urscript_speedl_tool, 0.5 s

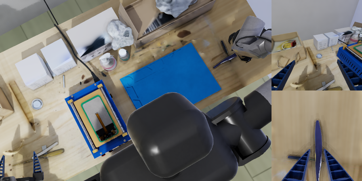R 418 1353 392, 17 98 11, 53 0 -85, 33. L -398 1178 -30, -12 24 96, 99 0 12, 101. Camera 1381, 0 99 17, 100 0 0

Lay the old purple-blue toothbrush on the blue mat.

speedl(in_tool([-0.004, 0.000, 0.019, 0.00, 0.00, 0.00]), a=5) # right
rq_move(173) # right
speedl(in_tool([0.000, 0.000, 0.000, 0.00, 0.00, 0.00]), a=5) # left
rq_move(0) # left
